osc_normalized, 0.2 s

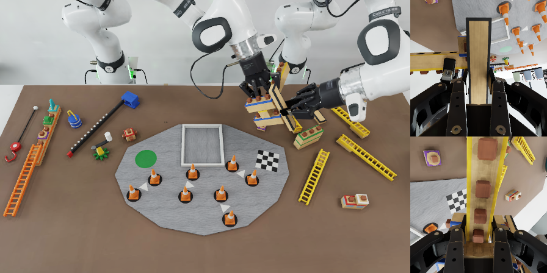R 416 199 199, 45 44 -78, 28 76 59, 33. L 484 230 248, -23 -71 -67, 92 -37 9, 31. Camera 1055 -45 890, -59 4 -81, 3 100 3

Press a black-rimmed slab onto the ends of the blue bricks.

[0.001, -0.006, -0.006, -0.003, 0.002, -0.005, 1.00, -0.004, -0.010, -0.005, -0.029, -0.028, 0.039, 1.00]
